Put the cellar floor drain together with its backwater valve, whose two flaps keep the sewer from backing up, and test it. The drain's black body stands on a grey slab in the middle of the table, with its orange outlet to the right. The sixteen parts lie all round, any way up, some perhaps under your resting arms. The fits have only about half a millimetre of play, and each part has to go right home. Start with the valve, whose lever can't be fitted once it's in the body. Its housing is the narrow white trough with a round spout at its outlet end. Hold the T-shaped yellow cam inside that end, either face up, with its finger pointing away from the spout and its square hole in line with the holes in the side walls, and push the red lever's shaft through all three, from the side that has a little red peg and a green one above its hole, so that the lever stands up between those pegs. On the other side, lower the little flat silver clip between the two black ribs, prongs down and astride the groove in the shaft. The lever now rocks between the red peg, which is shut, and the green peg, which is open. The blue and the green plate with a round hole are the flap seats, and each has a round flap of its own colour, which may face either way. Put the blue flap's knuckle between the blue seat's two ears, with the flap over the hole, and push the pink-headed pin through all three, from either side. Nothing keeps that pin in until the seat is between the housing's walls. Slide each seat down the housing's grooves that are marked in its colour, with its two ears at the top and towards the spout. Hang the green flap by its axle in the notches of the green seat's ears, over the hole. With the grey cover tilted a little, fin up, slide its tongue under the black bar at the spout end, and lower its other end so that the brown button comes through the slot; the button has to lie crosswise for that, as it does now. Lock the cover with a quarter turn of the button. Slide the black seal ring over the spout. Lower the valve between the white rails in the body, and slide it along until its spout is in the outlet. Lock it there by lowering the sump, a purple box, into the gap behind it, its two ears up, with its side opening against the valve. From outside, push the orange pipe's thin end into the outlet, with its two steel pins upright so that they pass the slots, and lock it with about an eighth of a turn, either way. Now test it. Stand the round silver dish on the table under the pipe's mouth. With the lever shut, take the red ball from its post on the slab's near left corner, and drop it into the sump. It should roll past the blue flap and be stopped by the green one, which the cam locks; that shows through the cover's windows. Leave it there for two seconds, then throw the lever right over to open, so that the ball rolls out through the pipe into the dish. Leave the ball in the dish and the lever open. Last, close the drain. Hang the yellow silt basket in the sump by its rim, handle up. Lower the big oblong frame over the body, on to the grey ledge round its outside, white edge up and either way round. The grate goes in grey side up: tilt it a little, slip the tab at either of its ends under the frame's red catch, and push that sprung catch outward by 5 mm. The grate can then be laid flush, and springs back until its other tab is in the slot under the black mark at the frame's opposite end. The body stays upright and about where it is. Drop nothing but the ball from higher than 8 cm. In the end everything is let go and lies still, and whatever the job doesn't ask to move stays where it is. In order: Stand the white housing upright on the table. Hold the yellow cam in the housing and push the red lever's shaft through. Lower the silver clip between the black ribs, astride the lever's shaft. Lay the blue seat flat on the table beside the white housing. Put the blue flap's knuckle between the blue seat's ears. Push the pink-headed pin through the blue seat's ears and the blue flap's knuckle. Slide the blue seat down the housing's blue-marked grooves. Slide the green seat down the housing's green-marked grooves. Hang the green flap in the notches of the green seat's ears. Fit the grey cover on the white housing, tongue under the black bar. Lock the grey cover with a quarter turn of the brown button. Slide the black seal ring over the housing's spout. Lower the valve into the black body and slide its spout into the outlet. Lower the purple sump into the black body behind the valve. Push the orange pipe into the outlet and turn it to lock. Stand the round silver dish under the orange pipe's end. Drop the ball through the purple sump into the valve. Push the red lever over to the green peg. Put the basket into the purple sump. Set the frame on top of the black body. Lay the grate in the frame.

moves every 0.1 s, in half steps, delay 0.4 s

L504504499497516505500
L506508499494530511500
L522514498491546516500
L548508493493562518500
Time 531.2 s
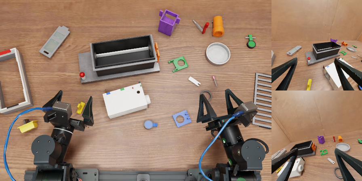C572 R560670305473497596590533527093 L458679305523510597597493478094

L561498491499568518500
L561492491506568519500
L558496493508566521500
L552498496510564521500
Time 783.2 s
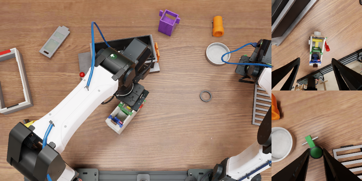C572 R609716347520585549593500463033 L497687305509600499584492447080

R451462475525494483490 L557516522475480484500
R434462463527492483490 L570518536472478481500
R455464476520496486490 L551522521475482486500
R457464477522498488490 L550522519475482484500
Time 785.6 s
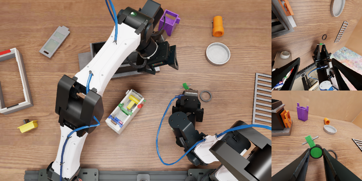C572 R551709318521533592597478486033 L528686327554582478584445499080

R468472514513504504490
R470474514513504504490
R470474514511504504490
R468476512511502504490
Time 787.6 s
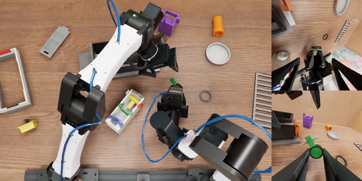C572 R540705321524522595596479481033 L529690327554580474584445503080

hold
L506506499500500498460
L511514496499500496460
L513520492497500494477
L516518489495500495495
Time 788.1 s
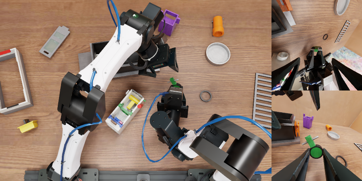C572 R539704321524522595596479481033 L529690327554580474584445503080

L520512486495500493500
L523510483495502493500
L519504482493502495500
L519502484495502495500
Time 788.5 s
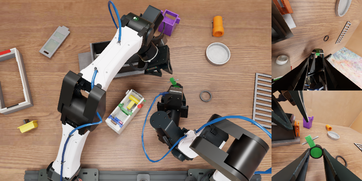C572 R539704321524522595596479481033 L530694327554580475583444502037

L520506486
L518508485
L518508485
L518508487
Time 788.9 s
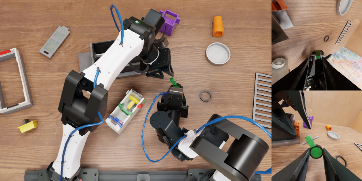C572 R539704321524522595596479481033 L531696327556579475582443502036

L518508487
L514506487
L512502488
L510500490
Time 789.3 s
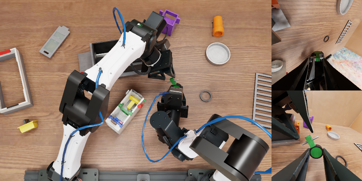C572 R539704321524522595596479481033 L533698326556579475582443502036

L510500490
L510500490
L510500490
L509498492
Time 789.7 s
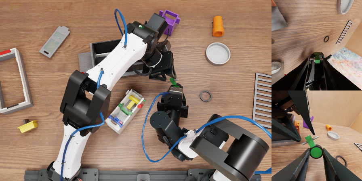C572 R539704321524522595596479481033 L534699325556579475582442502036

L505500495
hold
hold
L500502500500500500465
L498502500500500502465
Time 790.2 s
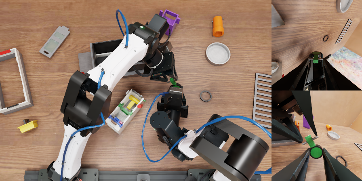C572 R539704321523522595596479481033 L535699324557578473581442503036

L500502500500500500490
L500502500500500500491
L500502500500500500491
hold
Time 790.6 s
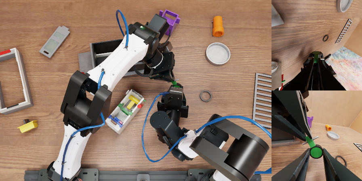C572 R540704321524522595596479480033 L535699324557578473581442503011

hold
hold
hold
hold
R500500500500500500514
R500500500500500500507
R500500500500500500505
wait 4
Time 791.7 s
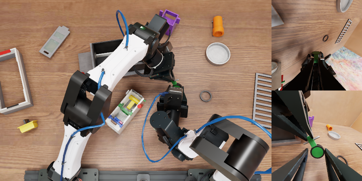C572 R539705321523523595596480482041 L535699324557578473581441503011

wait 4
L499500506
L500500512
L501500514
L502500520
R490494492502496502500 L508468521509500496491
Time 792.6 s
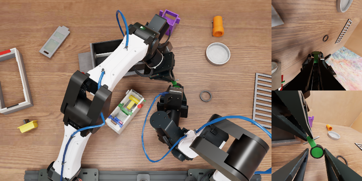C572 R539705321523523595596480481040 L535699324557578473581441503011

R479486486503492504500 L516438521517504495491
R477484484503492504500 L516426519521504492491
R475492472498490502500 L502414510528510497491
R470504461494488501500 L485404495533516504491
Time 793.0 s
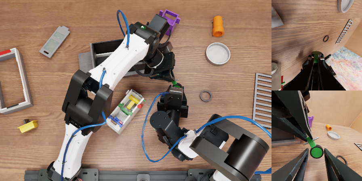C572 R539704321523522595596480481040 L535699325557578473581442503011

R478502457495492505500 L470394489538518509491
R498492476497496517500 L457392488546520508491
R513484496499500527500 L444400484547520510491
R521486504497498527500 L434418475543520514491
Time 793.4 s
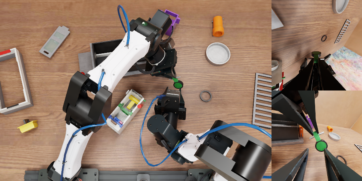C572 R536702318520522596597478485040 L535694325555580474582443500011

R536490520491494526500 L425444467538520519491
R547490534488490525500 L420462462537520522491
R549484544488488525500 L417470460535520522491
R539488544484480521500 L415474461537520522491
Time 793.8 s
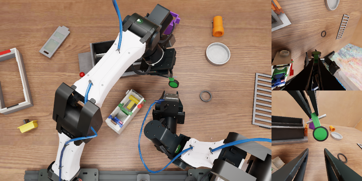C572 R533699315515523596598486488040 L529681321549586482584449483011

R533490545484476521500 L416480463537522522491
R523484547486474525500 L421486466537522522491
R510482543486470533500 L424498471539524523491
R499480539486470537500 L424506471539524525491
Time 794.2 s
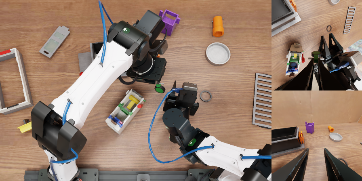C572 R541692321513525596599501486040 L519676314540591490586459470011

R489482528490472534500 L435506479535520522491
R479490516495478525500 L449514489535518522491
R477498506497484517500 L461520499532518521491
R482500503498488511500 L463524499528516521491
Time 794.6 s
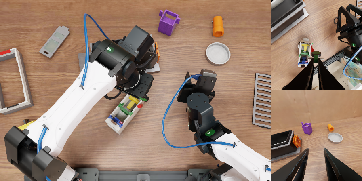C572 R551690328507534594599511489040 L508675306530595499586472456011

R491500504497494507500 L468516502524512520491
R495500505499496506500 L476510504521508512491
R497498505 L483508509516504507491
R497498505 L485508509511502506491
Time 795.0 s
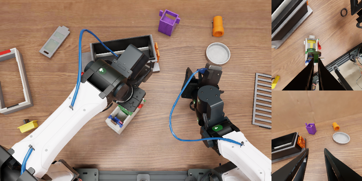C572 R551688331494538592597523498040 L500680301521597511581489443011

R496498503 L489506508509500504491
L492506510509500502491
L491508508509500502491
L491504508509500502491
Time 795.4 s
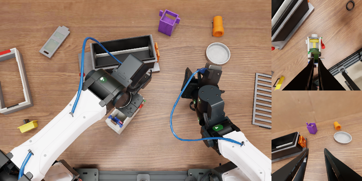C572 R550688331492538592597524499040 L498684300517597515579496439011

L491498506509500502491
L493490507509500502491
L491490508509500502491
L493488507508500501491
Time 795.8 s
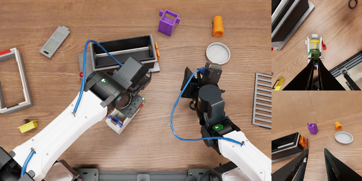C572 R550688331490538592597526500040 L498687301516597516579497439011

L493488507508500501491
L493490507508500501491
L495494505
L496498503
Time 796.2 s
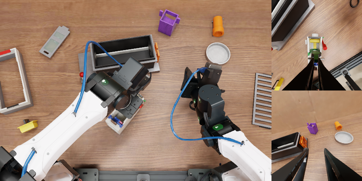C572 R550688331490538592597526499040 L497688301516597516579497439011

hold
hold
hold
hold
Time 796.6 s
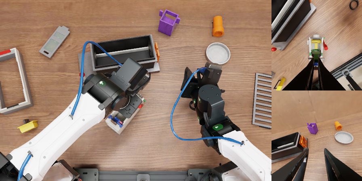C572 R550688331490538592597526499040 L497686301516597519579500439011

L500508500
L498516500
L496520501
L496522501
L496518501
L496518501
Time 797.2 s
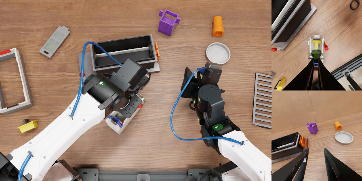C572 R550688331490538592597526499040 L497687302515597520579500439011

L498514500498498500491
L496514501
L496518503
L496518503
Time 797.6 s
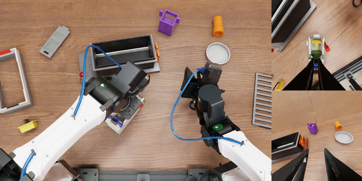C572 R550688331490538592597526499040 L497691302515597520579500438011

L496512503
L496508501
L496506503
L496506503
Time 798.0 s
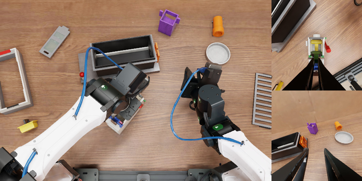C572 R550688331490538592597526499040 L497693302516597520578500438011

L496506503
L498506502
L498506500
L500506500
L500504500
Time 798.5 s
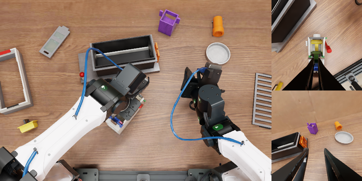C572 R550688331490538592597526499040 L496693302515597520579500438011

hold
hold
hold
L499502494
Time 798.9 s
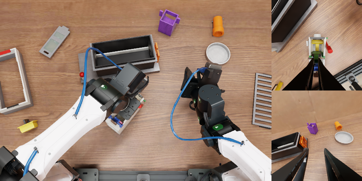C572 R550688331490538592597526499040 L496694302515597520579500439011

L498506490
L497508486
L499506484
L500506488
L499506492
L501500492
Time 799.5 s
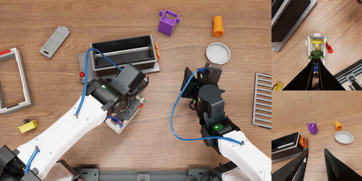C572 R550688331490538592597526499040 L496695301515597519579500439011

L501496492
L501492492
L501492492
L501492492
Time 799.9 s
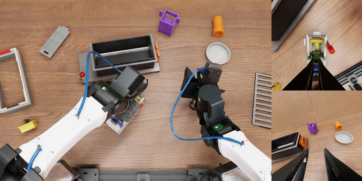C572 R550688331490538592597526499040 L495698301515597519579500439011

L501492492
L501492494
L501494496
hold
hold
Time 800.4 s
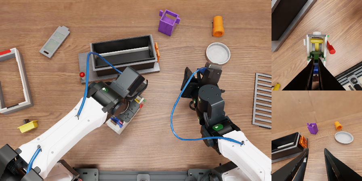C572 R550688331490538592597526499040 L495698300515597519579500439011

hold
L500504500
L500510502
L498516502
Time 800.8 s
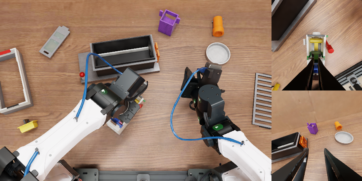C572 R550688331490538592597526499040 L496697300515597520579500439011

L499520504
L499514504
L499510504
L499508504
L499508504
L499508504
L500508502
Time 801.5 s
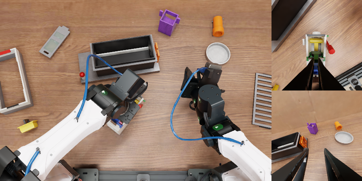C572 R550688331490538592597526499040 L495698300515597520579500439011

L500508502
L500506502
L500504502
hold
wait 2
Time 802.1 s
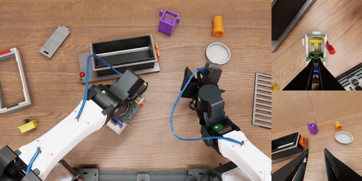C572 R550688331490538592597526499040 L495699300515597520579500439011

L498504502
L498510502
L496510501
L496506499
hold
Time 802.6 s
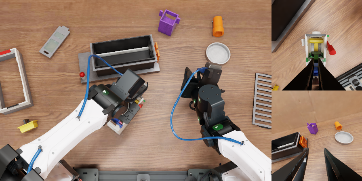C572 R550688331490538592597526499040 L496700300515597520579500439011

hold
hold
L500506500
L502510500
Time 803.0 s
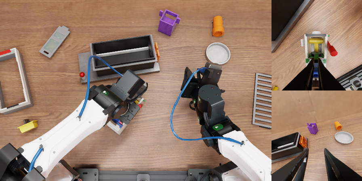C572 R550688331490538592597526499040 L495701300515597520579500439011

L502508500
L502504500
hold
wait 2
L502504498
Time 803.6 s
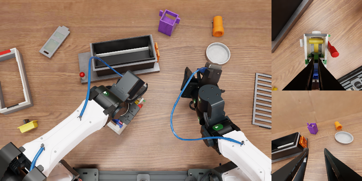C572 R550688331490538592597526499040 L495702300515597520579500439011

L500510498
L500514498
L500516498
L500510500
L500504500
hold
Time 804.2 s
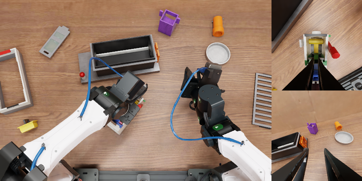C572 R550688331490538592597526499040 L496703300515597520579500439011

hold
L502500500500500500514
L502500500502500500513
L500500500500500500510
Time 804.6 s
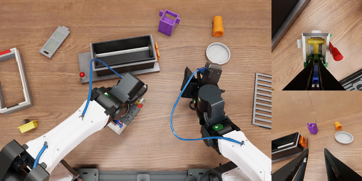C572 R550688331490538592597526499040 L495705300515597520579501439011

hold
hold
hold
hold
hold
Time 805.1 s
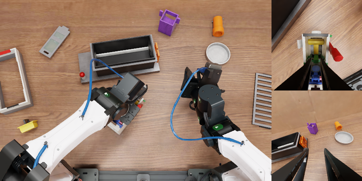C572 R550688331490538592597526499040 L496705300515597520579500439023

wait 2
L503488504504500497540
L507476507505500495540
L507460505507500495540
L507444505507502495540
L483436517507492493540
L459432532509484492540
L463442533509484492540
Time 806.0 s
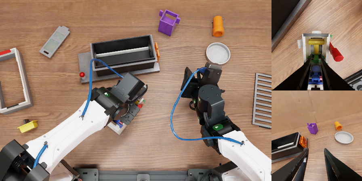C572 R550688331490538592597526499040 L495705300515597520579501439025

L457454544511492492540
L451466552511500492540
L436470559509504492540
L456472547509508494540
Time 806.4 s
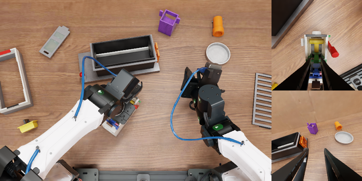C572 R550688331490538592597526499040 L490701300513598518582499443025

L458474546511510494540
L453478551509512494540
L438480560509510496540
L454482551510510498540
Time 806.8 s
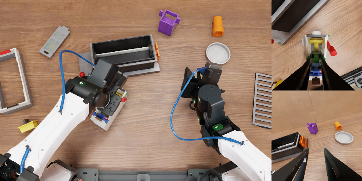C572 R550688331490538592597526499040 L480699306514597518585498448025

L456484551510510498540
L451486556509510496540
L435486567509508496540
L451484556510508498540
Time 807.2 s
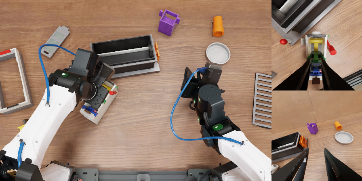C572 R550688331490538592597526499040 L472699311515597518585496448025

L439484568514504501540
L423484581518500507540
L405488593520498509540
L416488585521496514540
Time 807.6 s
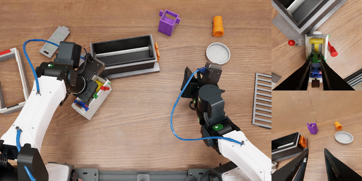C572 R550688331490538592597526499040 L464700315521597515583490445025

L405490591522494518540
L397490592522494518540
L379492606522492520540
L389492594523492524540
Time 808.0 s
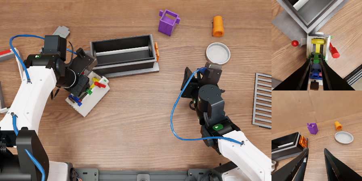C572 R550688331490538592597526499040 L459700320529595513580483443025

L385494592523492526540
L377496594522490529540
L364500602522488529540
L378500590520488531540
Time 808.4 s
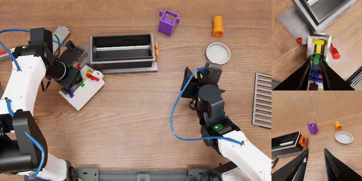C572 R550688331490538592597526499040 L453701327534593514580479443025

L393500571518488531540
L389504571516490532540
L379508581518490529540
L391508571511492518534
